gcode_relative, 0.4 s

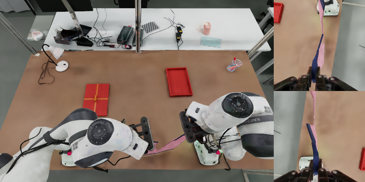R -6 -246 557, 1 1 -100, 98 18 1, 12. L -48 10 555, 6 -31 -95, -98 -18 0, 12. Camera -145 21 1271, 45 0 -89, -1 -100 0

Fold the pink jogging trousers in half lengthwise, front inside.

T1 G91 G1 X-28.0 Y-5.1 Z30.7 A0.0 B0.0 C0.7 S0.0
T2 G91 G1 X-29.7 Y-5.3 Z31.0 A0.0 B0.1 C0.6 S0.0
